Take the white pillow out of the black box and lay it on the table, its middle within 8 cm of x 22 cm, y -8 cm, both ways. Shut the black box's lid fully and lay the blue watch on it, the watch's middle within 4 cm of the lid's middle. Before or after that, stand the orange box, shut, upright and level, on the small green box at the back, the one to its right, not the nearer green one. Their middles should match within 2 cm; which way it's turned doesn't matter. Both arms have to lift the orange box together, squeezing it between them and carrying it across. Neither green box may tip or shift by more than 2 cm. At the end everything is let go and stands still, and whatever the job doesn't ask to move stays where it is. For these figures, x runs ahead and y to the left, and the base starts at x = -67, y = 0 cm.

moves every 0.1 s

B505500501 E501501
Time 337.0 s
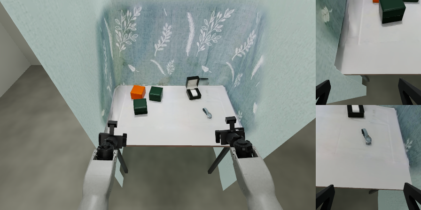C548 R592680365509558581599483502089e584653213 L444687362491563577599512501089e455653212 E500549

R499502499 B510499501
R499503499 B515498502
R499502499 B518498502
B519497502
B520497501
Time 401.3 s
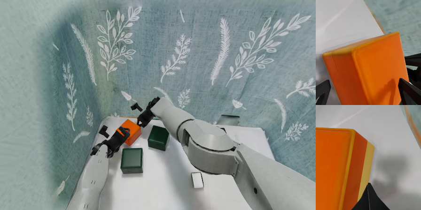C548 R472696381443582496540532586000e538602293 L456693364525560576560429536089e444650215 E500549

R494500492 L505499507
R493498492 L504495506
R493497494 L504496506
R493496494 L504497505
R494497494e534507506 L505497505
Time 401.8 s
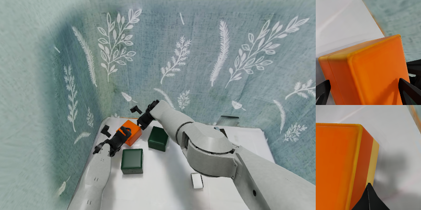C549 R468701381445583498542530585000e535606293 L453698368525561575561430537089e441652219 E500549

R493497492e537509507 L506496505
R494496490498498503500e528508505 L507497504
R497499490497499504500 L508497503
R495502494 L507498502
R493500493498498502500e495500499 L506499502
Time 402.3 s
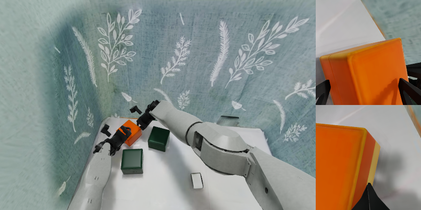C549 R468701380445583498543530585000e545608295 L453698368524561575561430537089e442652219 E500549

R493500493498498502500e494500499 L506498502
R492500495 L506498501
R492500495 L506499501
R493500495 L506499501
R493500496 L505499501
R494501496 L505499501
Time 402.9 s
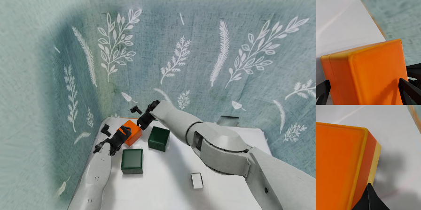C549 R469701380445583498542530585000e544608295 L453698368524561575561430537089e442652219 E500549

R493501496 L505499501
R494501496 L505499501
R494500496 L504500501
R494500496 L504500501
R495501495 L504499501
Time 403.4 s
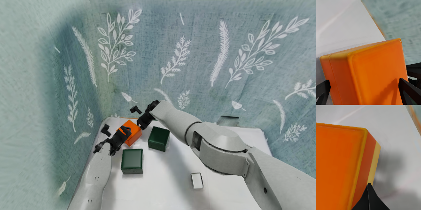C549 R468701380445584498542530586000e544608295 L453698368524561575561430537090e442652219 E500549

R496501496 L504500501
R496500496 L504500501
R496500496 L504500501
R495501495 L504499501
R495501496 L504500501
R495501496 L504500501
R496500496 L504499500
R496499497 L503499500
